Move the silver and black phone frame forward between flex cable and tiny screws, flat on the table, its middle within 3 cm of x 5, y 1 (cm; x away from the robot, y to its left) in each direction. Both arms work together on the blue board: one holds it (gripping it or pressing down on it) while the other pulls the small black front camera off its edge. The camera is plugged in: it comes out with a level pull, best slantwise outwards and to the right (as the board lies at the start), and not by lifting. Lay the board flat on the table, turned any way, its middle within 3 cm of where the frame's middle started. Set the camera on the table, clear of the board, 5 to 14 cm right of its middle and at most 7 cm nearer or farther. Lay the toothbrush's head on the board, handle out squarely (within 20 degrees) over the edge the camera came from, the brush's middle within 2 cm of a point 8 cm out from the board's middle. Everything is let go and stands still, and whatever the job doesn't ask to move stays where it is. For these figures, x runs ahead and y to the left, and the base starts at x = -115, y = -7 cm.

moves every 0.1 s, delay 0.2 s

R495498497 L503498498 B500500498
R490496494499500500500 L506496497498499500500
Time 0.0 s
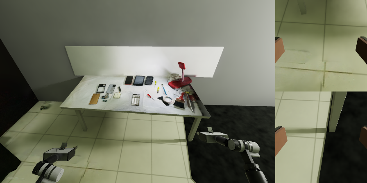C537 R616705394498569572600502500074e623665256 L382714373498567574600502501074e380667233 E500537

R478492488497501500500 L512492494496498499500
R469487483496501500500 L517487493496497499500
R458483477495500501500 L524482489495497499500
R450480472494501501500 L530479486493496498500
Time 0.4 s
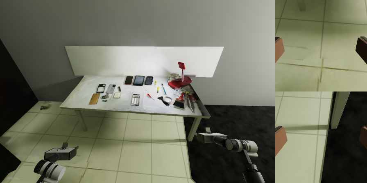C537 R608702389499572569600501499074e617665255 L386711370496571570600502504074e385667234 E500537

R447479471494501500500 L534475484491495497500
R446478470494501500500 L538472483491494497500
R445478470493501501500 L540472483491494498500
R445478471493501501500 L540472483491495498500e521496522
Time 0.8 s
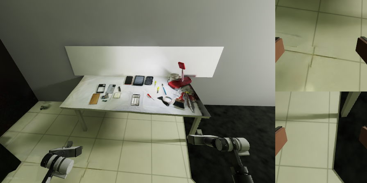C537 R586693376501579562600501497074e602665253 L401701363494580560599500511074e398667239 E500537

R446477471494501500500 L539471483491495497500e512496526
R446477471494501500500 L538472483491495498500
R445478471494501501500 L539472483491494498500
R445478470494501501500e476491511 L540471483490495497500e523489530
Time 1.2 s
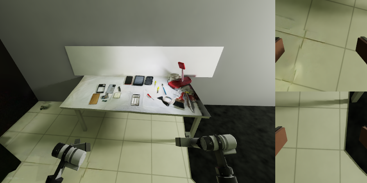C537 R563684362502585552600500495074e585663254 L417690355492588546598499520074e410665249 E500537

R446478470493501501500e481491516 L540471483490495497500e516489533
R447477472494500500500 L537471484491495499500
R446477472494500500500 L536474484492495498500
R447478471494501500500e474484516 L533477485493495498500e519486523
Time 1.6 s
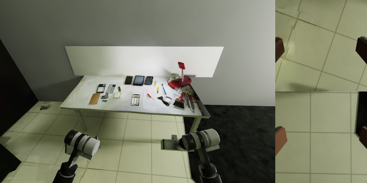C537 R541675348502590543600500494074e573658257 L434678347491595531596499528074e421660260 E500537

R455481476495501501500e485488520 L526481489494496498500e504490524
R464484482496500500500 L519485493495498499500
R475489487 L513490495497499500500
R484493492499500500500e502496516 L509493497499499500500e493498513
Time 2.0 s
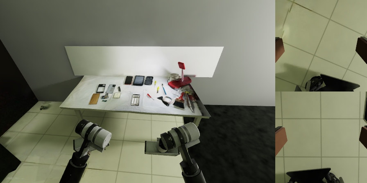C537 R522668337503594535600500492074e563652262 L446670341493598521594500534074e428655268 E500537

R493497496e508500516 L504497498e491500510
R500498502
hold
hold
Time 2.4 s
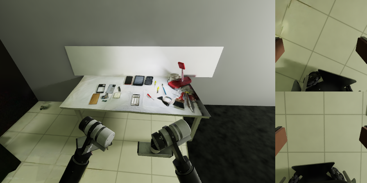C537 R518666335503594534600499492074e562651266 L448668341493598520594500535074e427654272 E500537

B505501500
B510501500
B514502500
B518503500
B519504500
B520504500
